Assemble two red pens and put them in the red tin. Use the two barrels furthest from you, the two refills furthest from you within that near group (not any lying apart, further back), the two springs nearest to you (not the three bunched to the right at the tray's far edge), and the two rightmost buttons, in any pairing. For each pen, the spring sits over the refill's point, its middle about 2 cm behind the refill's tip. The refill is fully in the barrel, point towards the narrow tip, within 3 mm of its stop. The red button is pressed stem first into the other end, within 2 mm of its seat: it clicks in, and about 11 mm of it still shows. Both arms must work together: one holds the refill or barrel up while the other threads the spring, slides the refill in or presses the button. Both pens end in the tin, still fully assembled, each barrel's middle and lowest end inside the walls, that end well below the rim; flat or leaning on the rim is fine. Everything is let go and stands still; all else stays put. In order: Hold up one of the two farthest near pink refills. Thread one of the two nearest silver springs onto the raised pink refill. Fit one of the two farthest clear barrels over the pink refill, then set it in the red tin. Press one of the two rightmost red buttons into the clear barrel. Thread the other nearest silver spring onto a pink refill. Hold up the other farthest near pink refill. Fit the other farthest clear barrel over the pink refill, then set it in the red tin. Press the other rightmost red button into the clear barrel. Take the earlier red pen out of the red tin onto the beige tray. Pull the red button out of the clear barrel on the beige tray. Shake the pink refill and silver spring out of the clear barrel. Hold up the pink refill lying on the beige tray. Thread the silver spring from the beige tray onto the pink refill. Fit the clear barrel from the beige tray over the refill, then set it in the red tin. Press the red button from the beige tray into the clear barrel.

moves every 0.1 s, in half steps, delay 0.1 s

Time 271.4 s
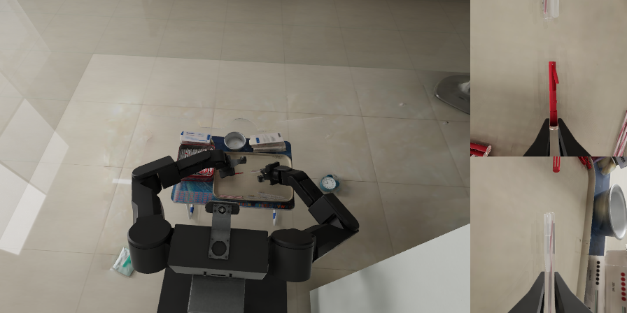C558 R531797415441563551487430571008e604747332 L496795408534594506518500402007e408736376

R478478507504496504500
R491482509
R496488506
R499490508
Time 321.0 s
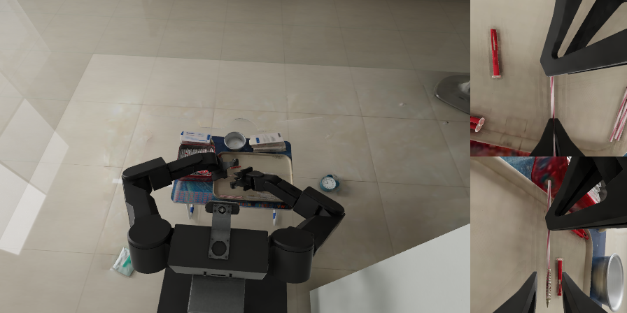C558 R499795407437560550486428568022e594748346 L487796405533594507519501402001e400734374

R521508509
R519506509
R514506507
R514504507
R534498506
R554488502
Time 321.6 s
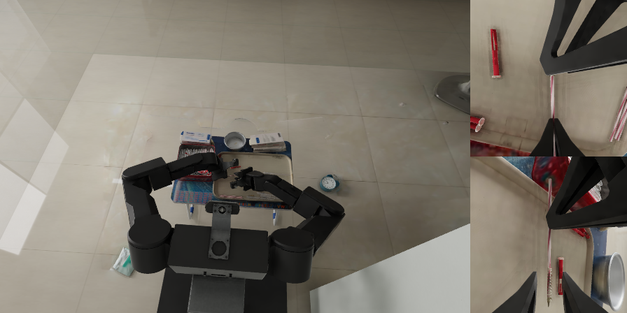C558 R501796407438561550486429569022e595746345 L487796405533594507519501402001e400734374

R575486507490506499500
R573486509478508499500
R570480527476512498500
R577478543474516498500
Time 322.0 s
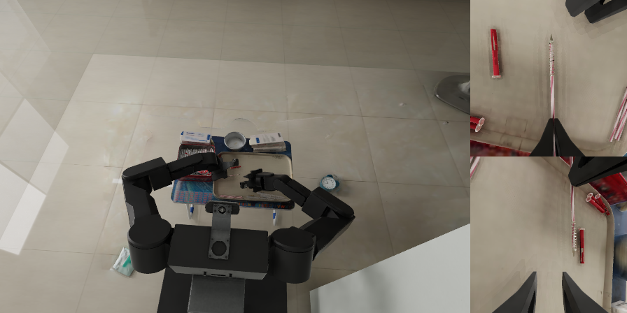C558 R514798405440570540488443581022e601742342 L487796405533594507519501402001e400734374

R557484536488512497500
R560490534486512495500
R564492524472512498500
R555486537486512497500
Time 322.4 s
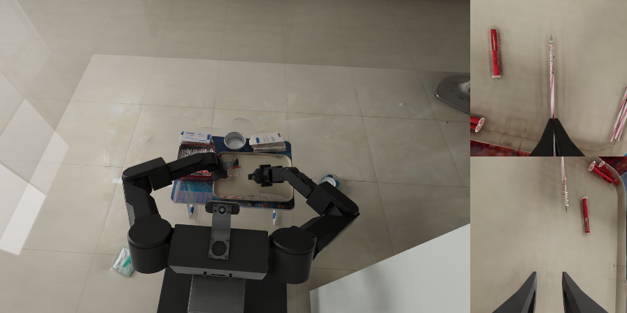C558 R524798407444577529492460591022e603736344 L487796405533594507519501402001e400734374

R565486540488514497500
R566492524474512498500
R556492530484512495500
R561490540486514495500
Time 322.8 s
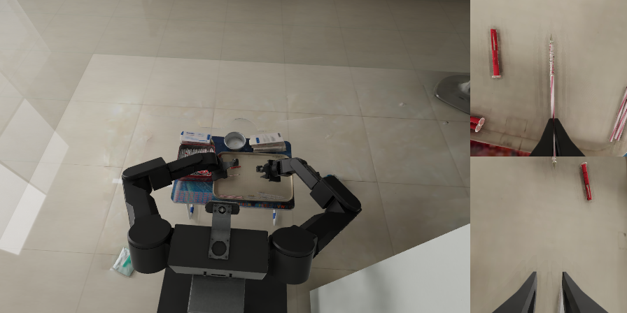C558 R535796412447582523498473596022e604732346 L487796405533594507519501402001e400734374

R560494522474512498500
R552496531484512497500e491488517
R542494531488510499500e487492519
R525500520484508501500
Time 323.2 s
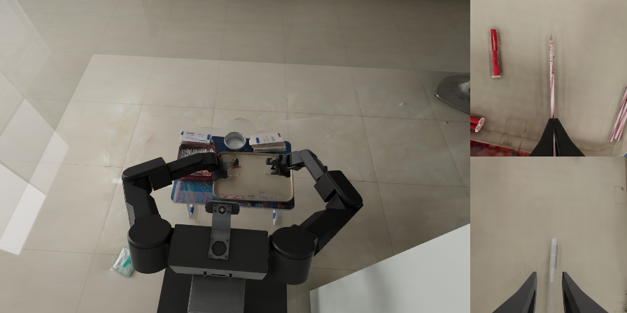C558 R547797413450586512504489599022e603728349 L487796405533594507519501402001e400734374

R524498527484510501500
R520492527488506499500
R507494520494502498500
R495502514
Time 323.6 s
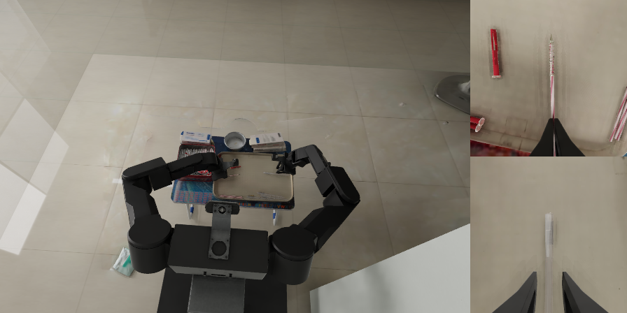C558 R553798416451587506509498600022e601727352 L487796405533594507519501402001e400734374

R489508509
R489512509500500500500
R488512507
R488514505
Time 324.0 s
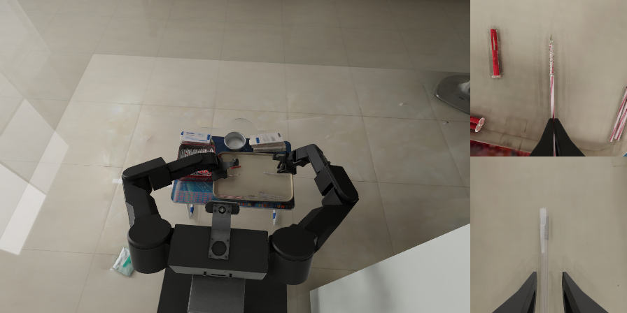C558 R553799416451587506510499599022e600727353 L487796405533594507519501402001e400734374

R490516505
R488512505498498500500e485496517
R486508503e487494515
R486502505
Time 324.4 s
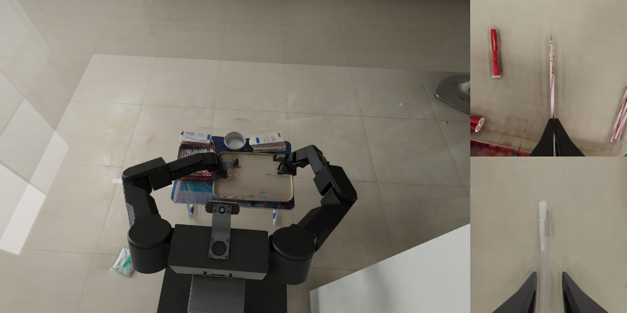C558 R554804415452588504510501600022e599727354 L487796405533594507519501402001e400734374

R483488513
R485488515
R483488513
R487492509
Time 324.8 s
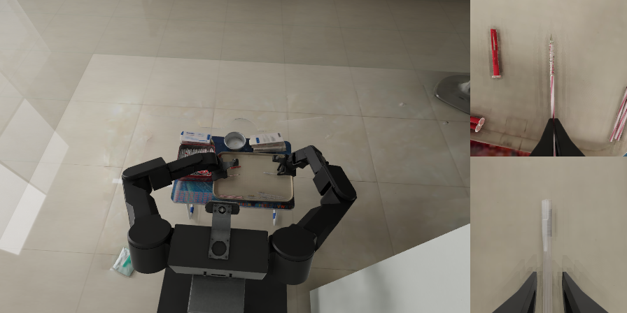C558 R553803416451587504509500600022e599727354 L487796405533594507519501402001e400734374

R494496504
hold
hold
R495506492
R493510486
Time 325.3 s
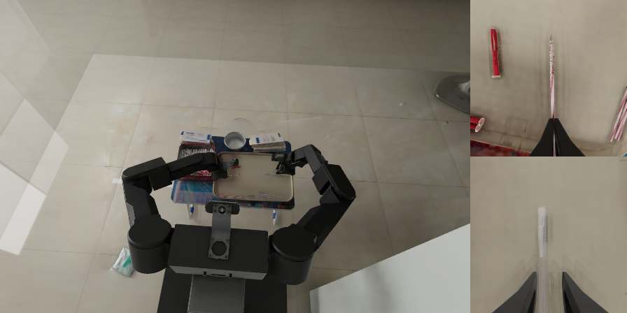C558 R553802417451587505510499600022e598727355 L487796405533594507519501402001e400734374

R493514482
R497518482
R501526482
R505532482
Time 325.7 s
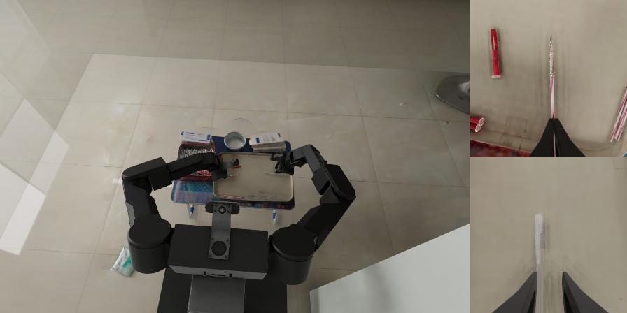C558 R551802417450587506510498600022e598727355 L487796405533594507519501402001e400734374

R507530486
R503526486
R503526486
R503528484
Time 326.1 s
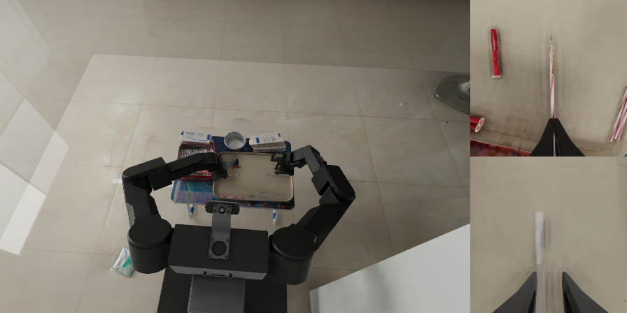C558 R551804417450586507509498600022e598728355 L487796405533594507519501402001e400734374

R503528486
R503524484
R503522486496500498495
R503520486496500500495
